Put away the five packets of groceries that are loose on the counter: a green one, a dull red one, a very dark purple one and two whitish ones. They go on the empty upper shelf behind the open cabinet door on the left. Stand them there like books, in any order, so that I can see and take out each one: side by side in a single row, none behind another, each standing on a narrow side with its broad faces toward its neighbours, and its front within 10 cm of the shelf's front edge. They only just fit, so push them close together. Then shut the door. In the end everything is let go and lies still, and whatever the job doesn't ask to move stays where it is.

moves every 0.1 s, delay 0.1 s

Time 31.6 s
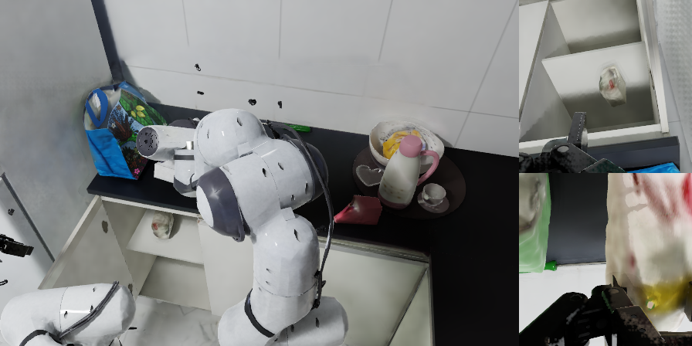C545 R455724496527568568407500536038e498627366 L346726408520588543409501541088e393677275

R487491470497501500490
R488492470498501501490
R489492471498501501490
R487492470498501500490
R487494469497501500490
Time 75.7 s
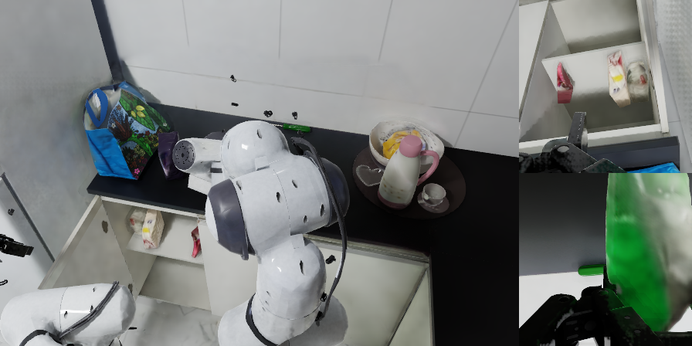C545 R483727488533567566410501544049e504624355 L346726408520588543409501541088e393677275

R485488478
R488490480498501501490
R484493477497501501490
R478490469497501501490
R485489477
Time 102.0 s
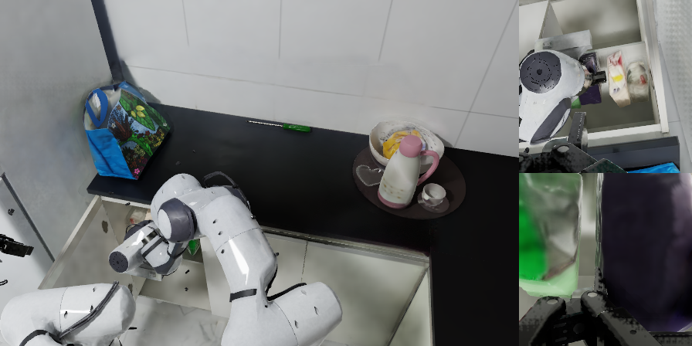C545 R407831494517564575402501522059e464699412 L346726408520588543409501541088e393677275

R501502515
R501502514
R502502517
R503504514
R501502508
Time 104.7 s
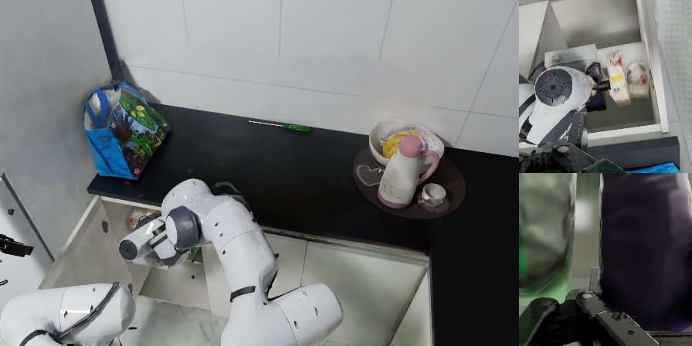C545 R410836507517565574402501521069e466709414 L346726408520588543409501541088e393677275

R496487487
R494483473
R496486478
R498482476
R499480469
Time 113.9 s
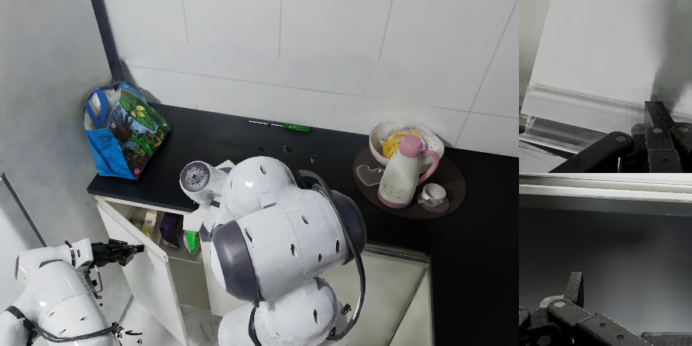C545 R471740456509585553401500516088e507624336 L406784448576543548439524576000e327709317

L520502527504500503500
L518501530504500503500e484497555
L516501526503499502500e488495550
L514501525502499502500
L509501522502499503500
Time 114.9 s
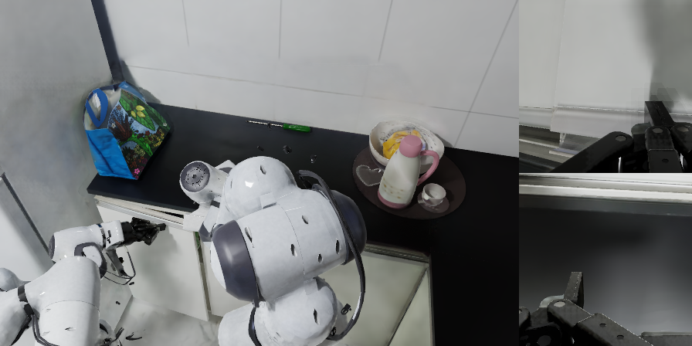C545 R471740456509585553401500516088e507624336 L419785468573544553437512577000e319709352

L503500508
L502500507501500500500
L503499508
L504499509501499501500e501497515
Re505500502 L503499509e501495516
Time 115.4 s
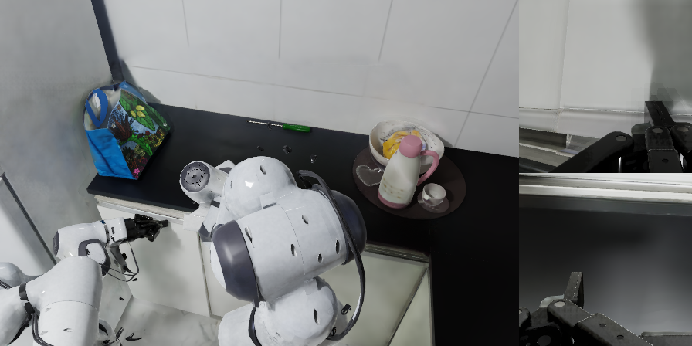C545 R471740456509585553401501516088e507624336 L420785472573543553437510577000e320710357

Re505500503 L502500507
L501501503
L500500502
L500500502
L500500502
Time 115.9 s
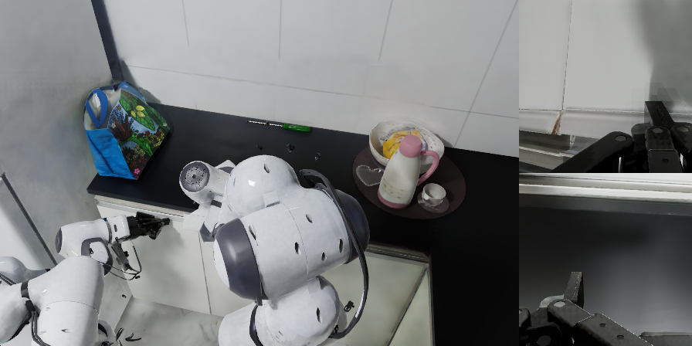C545 R471740456509584553401501516088e508624337 L421785474572544554437510577000e320708361

L500500502
L500500502
L500500502
L500500502
L500500502
L500500502
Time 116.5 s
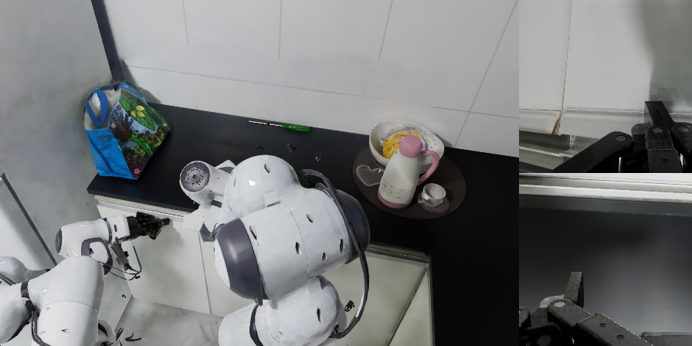C545 R471740456509585553401500516088e508624337 L421785474572544554437510577000e320708360

L500500502
L500500502
L500500502
L492488488501500500540
L484476474501500500540
L477467461500500500540
L476469458500501500540
L488481476500501500540
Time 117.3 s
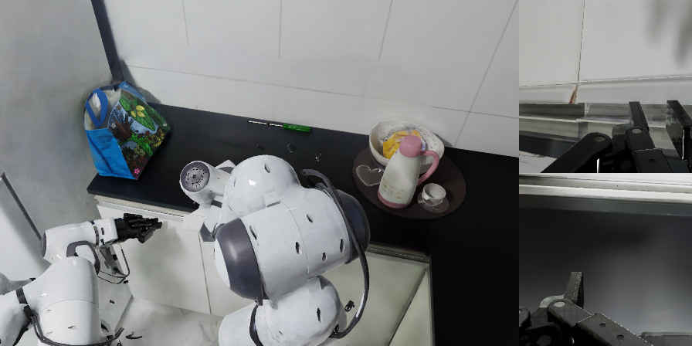C545 R471740456509585553401500516088e508624337 L414776464572543555436509577025e320704344

L498492491500501499540
L505500503500501500540
L504501504500501500540
L499500501500500500532
L499499498499500500524
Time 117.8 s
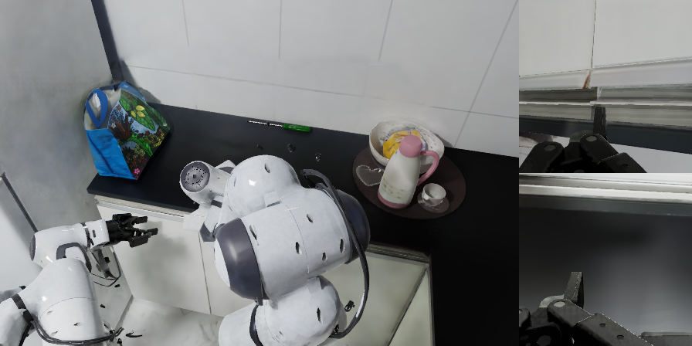C545 R471740456509585553401501516088e508624337 L412772460572543554437509577068e321704333

L500499498500500500515
L501500499500500500506
hold
hold
hold
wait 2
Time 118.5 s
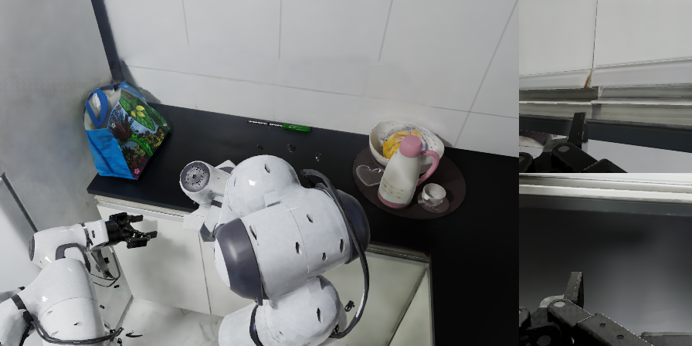C545 R471740456509585553401501516088e508624337 L412772460572543554437509577087e322703332

hold
hold
hold
hold
hold
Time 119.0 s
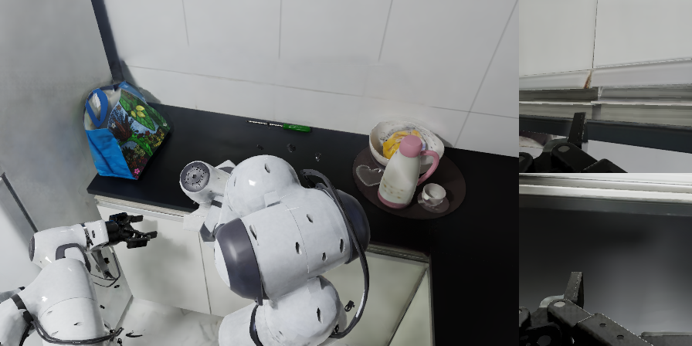C545 R471740456509585553401501516088e508624337 L412772460572543554437509577087e322703332

hold
hold
hold
hold
hold
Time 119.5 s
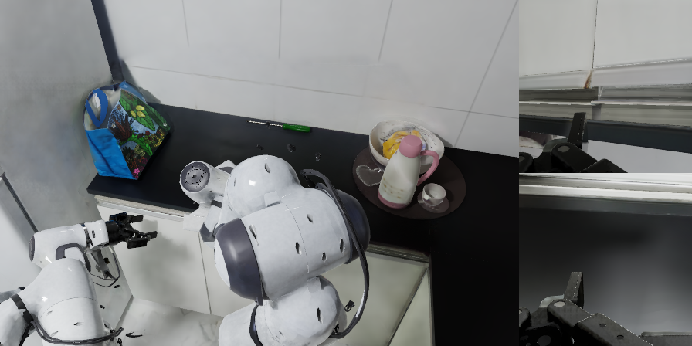C545 R471740456509585553401501516088e508624337 L412772460572543554437509577087e322703332

done
